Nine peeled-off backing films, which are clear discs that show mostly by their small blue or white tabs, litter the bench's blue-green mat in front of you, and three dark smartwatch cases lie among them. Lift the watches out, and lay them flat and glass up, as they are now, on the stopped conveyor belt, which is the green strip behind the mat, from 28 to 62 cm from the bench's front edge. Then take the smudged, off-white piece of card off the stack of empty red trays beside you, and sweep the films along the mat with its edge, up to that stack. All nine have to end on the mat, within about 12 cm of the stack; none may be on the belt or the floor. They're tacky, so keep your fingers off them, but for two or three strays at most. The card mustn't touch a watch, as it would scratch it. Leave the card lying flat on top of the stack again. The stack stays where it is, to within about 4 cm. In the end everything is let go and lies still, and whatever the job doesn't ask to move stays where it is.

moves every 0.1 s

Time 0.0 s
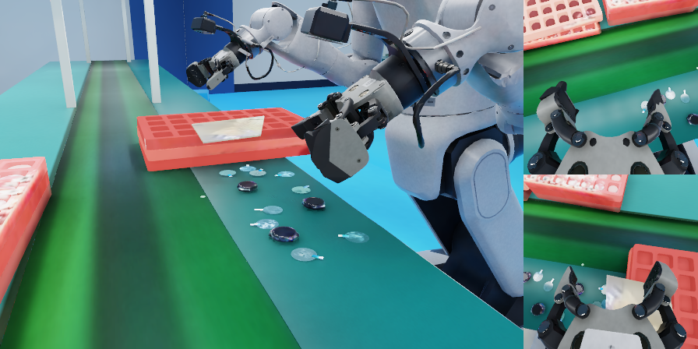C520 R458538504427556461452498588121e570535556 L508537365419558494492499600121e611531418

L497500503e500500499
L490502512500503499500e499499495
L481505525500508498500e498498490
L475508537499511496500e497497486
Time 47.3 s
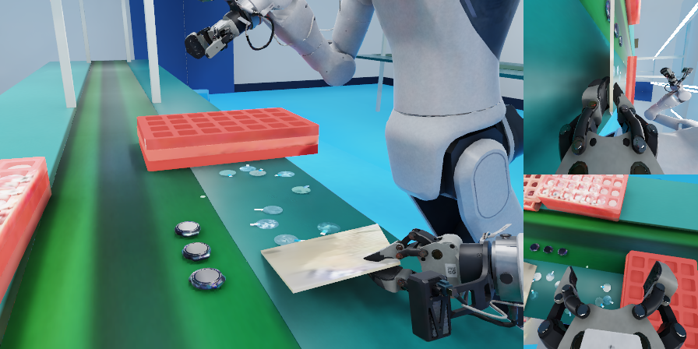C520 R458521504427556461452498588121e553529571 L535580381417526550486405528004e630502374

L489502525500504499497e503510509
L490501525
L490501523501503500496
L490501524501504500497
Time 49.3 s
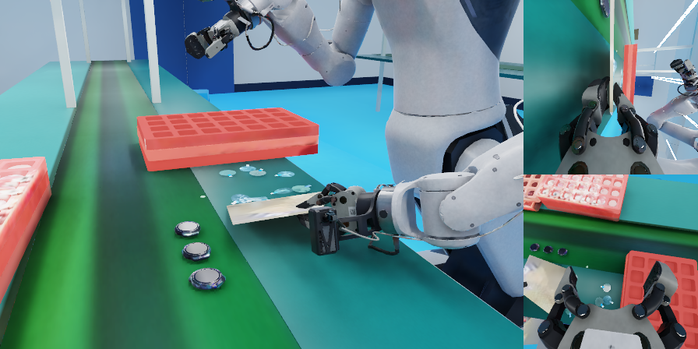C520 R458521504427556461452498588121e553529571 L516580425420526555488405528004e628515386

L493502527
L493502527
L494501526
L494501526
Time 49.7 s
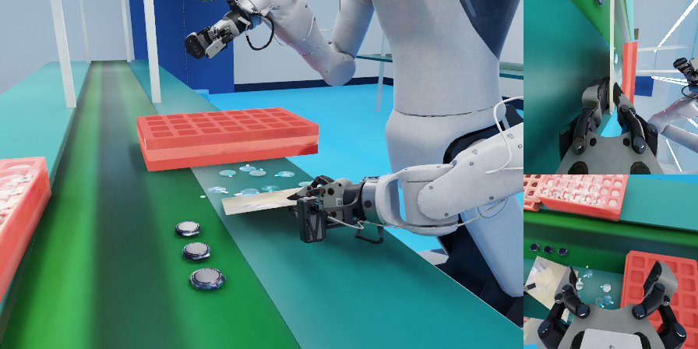C520 R458521504427556461452498588121e553529571 L512580435421526555488405528004e626518390

L494502526
L494502526
L494501526
L494501526
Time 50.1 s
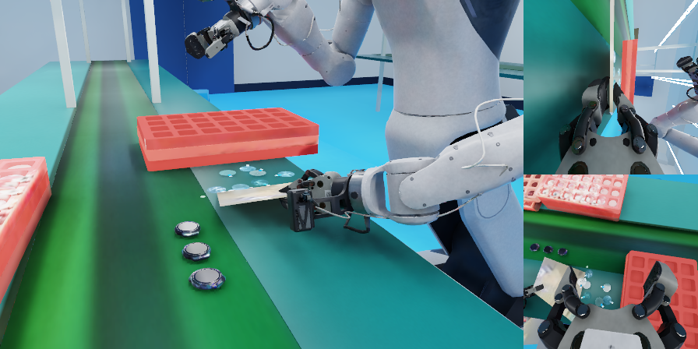C520 R458521504427556461452498588121e553529571 L509580443421526555488405528004e624521393

L494501526
L494502526
L494502526
L494502526
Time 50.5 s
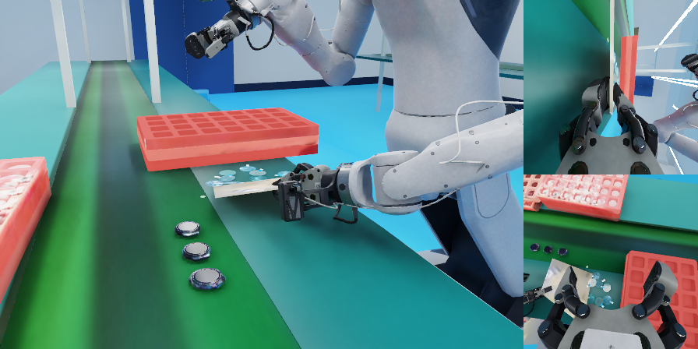C520 R458521504427556461452498588121e553529571 L506580453421526555488405528004e621524398

L494501525
L494501525
L494502523e495507516
L495502520e496506515
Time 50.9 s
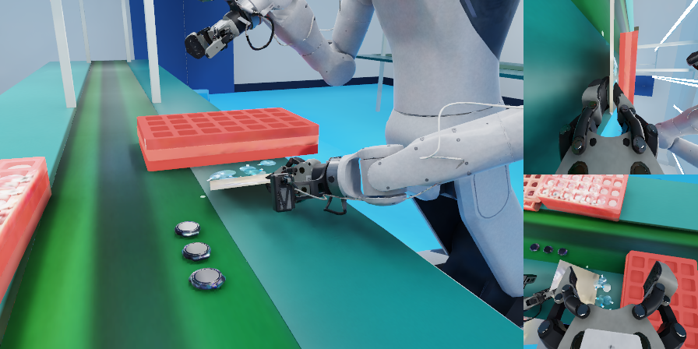C520 R458521504427556461452498588121e553529571 L503580463421526555489405528004e619527403

L497502515
L499502508
L499502508
L499502508
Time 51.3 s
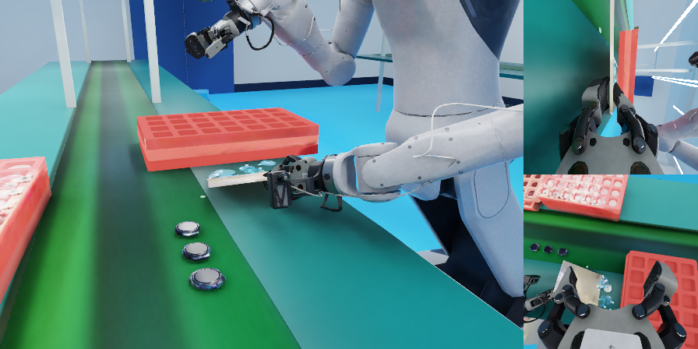C520 R458521504427556461452498588121e553529571 L501580467421526555488405528004e617528406

L499501509
L499501508
L499502508
L499502508
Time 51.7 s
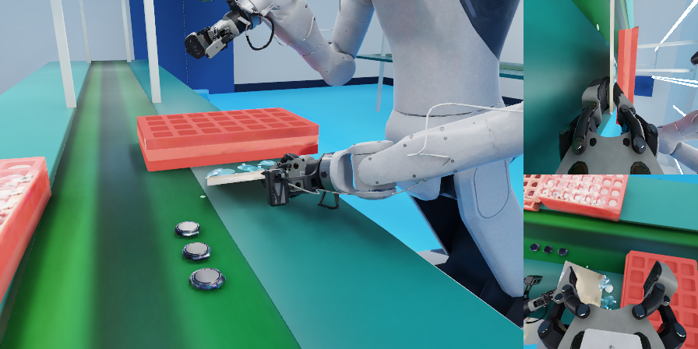C520 R458521504427556461452498588121e553529571 L500580469421526555488405528004e616529407

L500502507
L501502504
L501502502
L501502502
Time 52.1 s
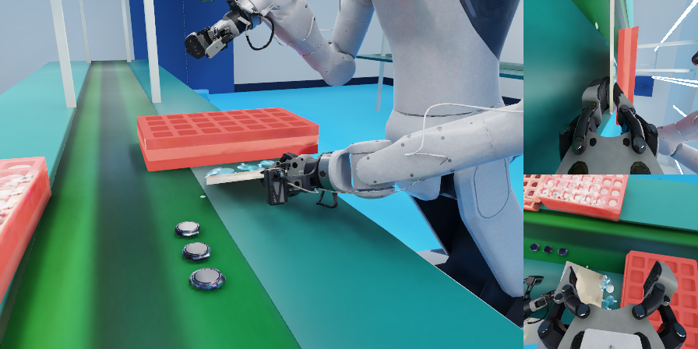C520 R458521504427556461452498588121e553529571 L500580470421526555488405528004e616529408

L502502502
L502501501
L502501501
L502501501
L501501501
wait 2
L500495503496501498497
L499489506493501497497
L496476515487501496496
L493467521482500494496
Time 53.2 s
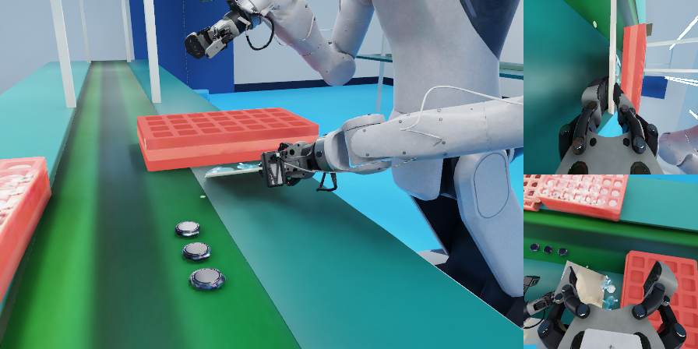C520 R458521504427556461452498588121e553529571 L499576474424540550481411542005e615529407

L490457528478502494496
L487454531475503493496
L494461512482503495496
L502469492489503498496
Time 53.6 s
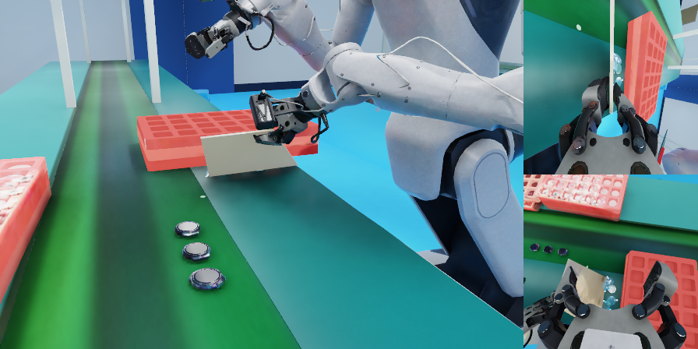C520 R458521504427556461452498588121e553529571 L498562480431562537474430567004e605529408

L503472479494500500497
L500465486e500497492
L498475494e501500499
L496488497
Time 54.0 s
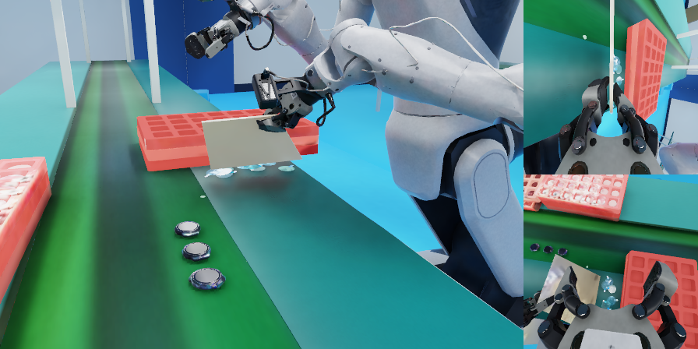C520 R458521504427556461452498588121e553529571 L499554475431563535474433569004e604528404

L497496498
L497496498
L497496499
L497495499
L497496499
L498497500
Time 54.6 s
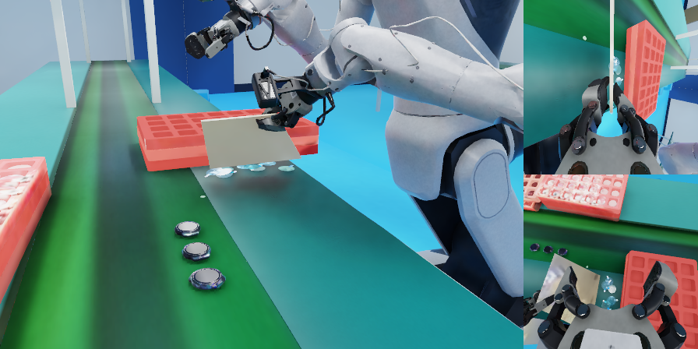C520 R458521504427556461452498588121e553529571 L499553475430563535474432569004e605527403

L499499500
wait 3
L501492492510502503497
L502484485520503507497
L499490487522501506497
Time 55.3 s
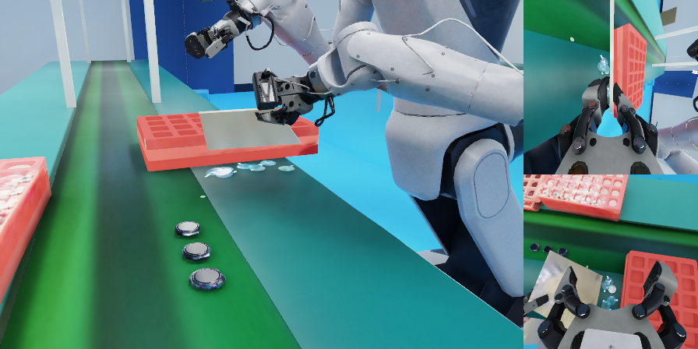C520 R458521504427556461452498588121e553529571 L498548474428552547481421558004e610527401

L495494502522501505497
L487503527516502504497
L480511546510502502497
L479513560508503501497
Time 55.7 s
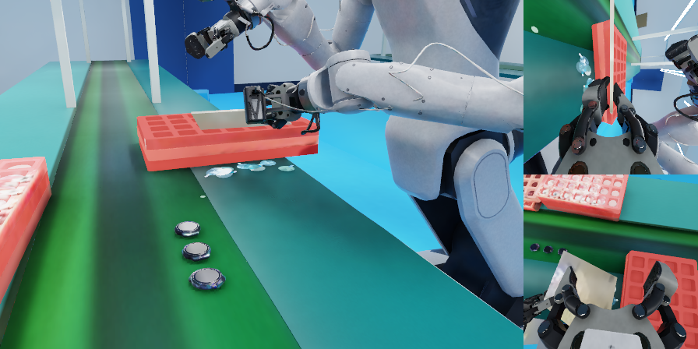C520 R458521504427556461452498588121e553529571 L493548482426534559488408538004e611529409

L478514560508503502497e473508545
L478516559508503502497e473504545
L479517558508503501497
L479517556507503501497
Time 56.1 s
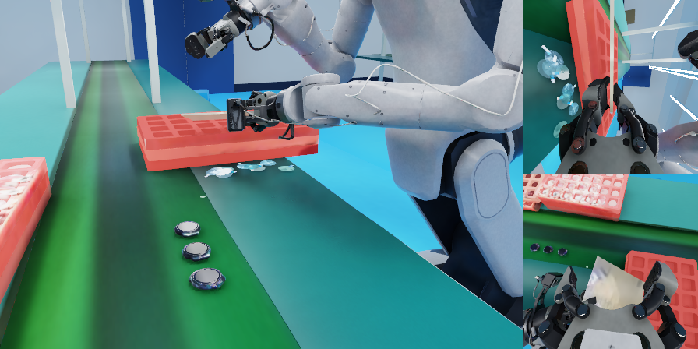C520 R458521504427556461452498588121e553529571 L483553508428522566494404526004e598531428

L479519555507503500497
L485517544504503500497
L490515532
L493512520
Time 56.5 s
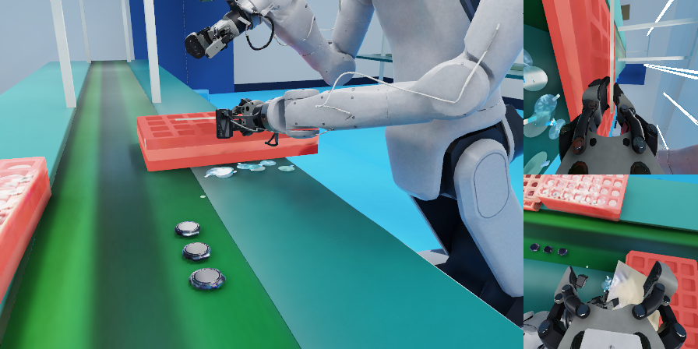C520 R458521504427556461452498588121e553529571 L477559524429518568495402521004e587528439

L496509515
L499511507500500500514
L501515502500500500511
L502520499500500499520e491497496
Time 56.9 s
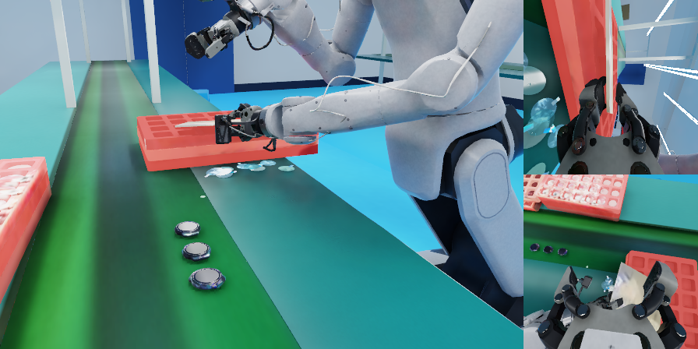C520 R458521504427556461452498588121e553529571 L476563526429518568495402520016e584526442

L501520498499500499513e489496496
L502519498498501500520
L501516498499501500513
L501509501500501499508
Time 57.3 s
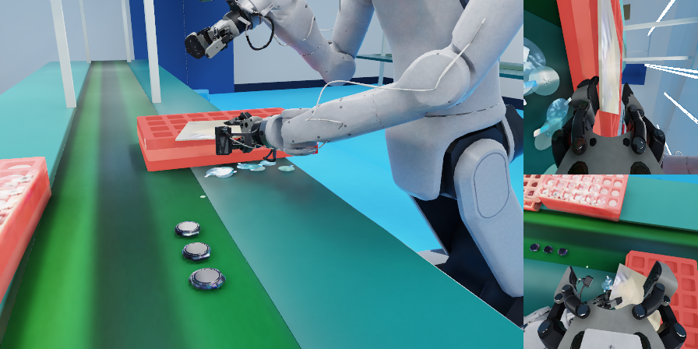C520 R458521504427556461452498588121e553529571 L476569525429518568495402520036e581525442

L501503501
hold
hold
L501502500
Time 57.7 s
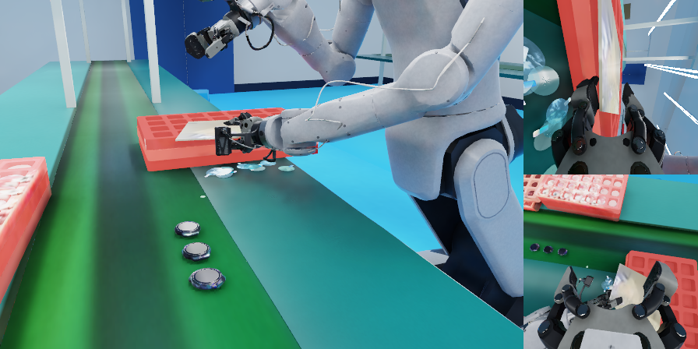C520 R458521504427556461452498588121e553529571 L476569526430518569494402520038e581525441

L501502500
hold
L511501489499500500522
L522501478499500500522
L529503473500500500514
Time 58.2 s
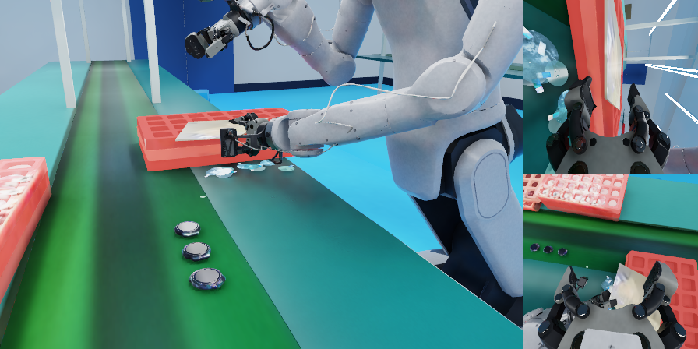C520 R458521504427556461452498588121e553529571 L481570520430519568494402521058e587528436

L520501485
L518496486
L522490481
L526492477
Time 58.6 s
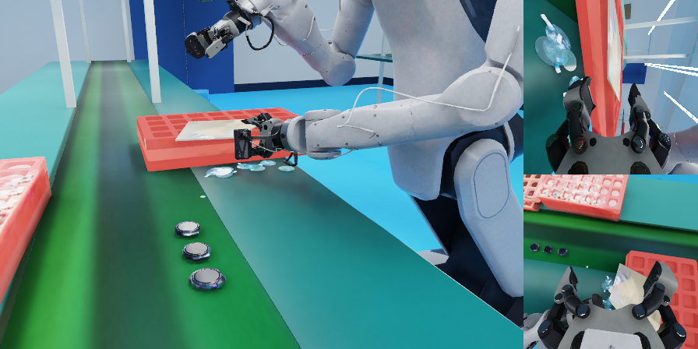C520 R458521504427556461452498588121e553529571 L489568512430519569494402521059e597531428

L517495485
L517478485
L521461480
L515470486
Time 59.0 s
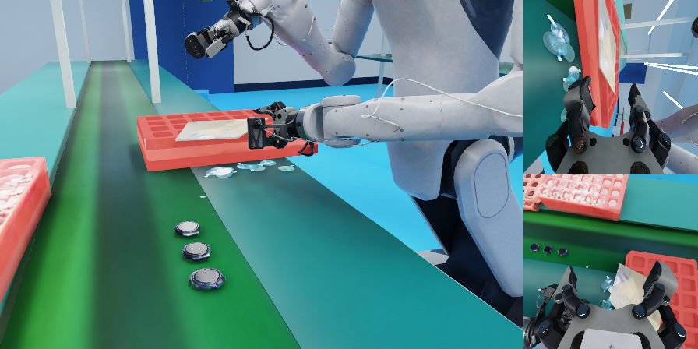C520 R458521504427556461452498588121e553529571 L496560506430520569493402521059e606532420

L505489496
hold
hold
hold
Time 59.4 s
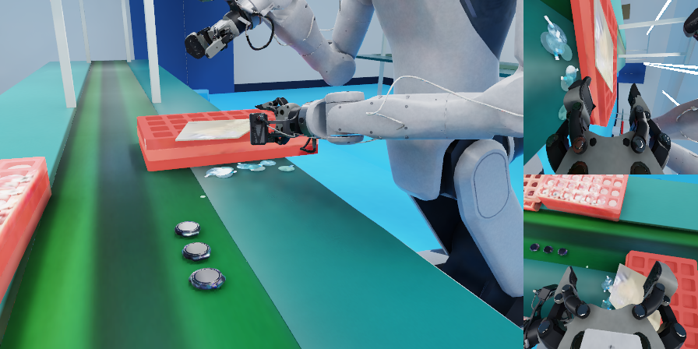C520 R458521504427556461452498588121e553529571 L497557505430519569494402521059e607532419

hold
hold
hold
hold
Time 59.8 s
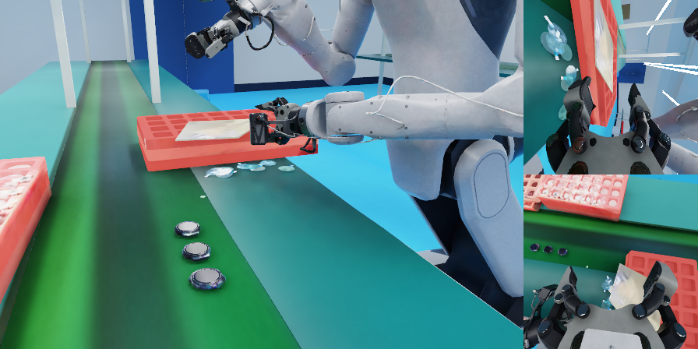C520 R458521504427556461452498588121e553529571 L497557505430519569494402521059e607532419

hold
hold
hold
hold
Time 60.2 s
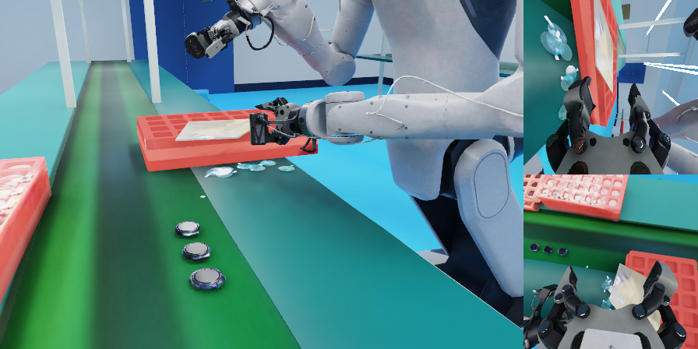C520 R458521504427556461452498588121e553529571 L497557505430519569494402521059e607532419

done
